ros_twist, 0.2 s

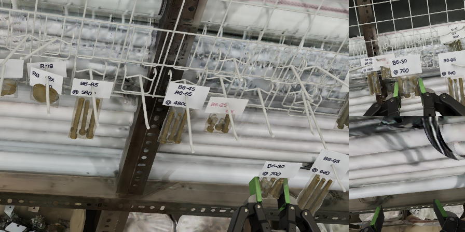R 352 -542 679, 82 2 -57, 1 -100 -2, 88. L 217 -166 835, 96 -1 27, 0 -100 -1, 34. Camera -273 186 1454, 68 -26 -69, -12 -96 25

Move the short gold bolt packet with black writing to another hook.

right_twist: {linear: {x: 0.000, y: 0.000, z: 0.000}, angular: {x: 0.00, y: 0.00, z: 0.00}}
right_gripper: {position: 0.088}
left_twist: {linear: {x: -0.033, y: 0.087, z: -0.003}, angular: {x: 0.01, y: 0.00, z: 0.01}}
left_gripper: {position: 0.000}
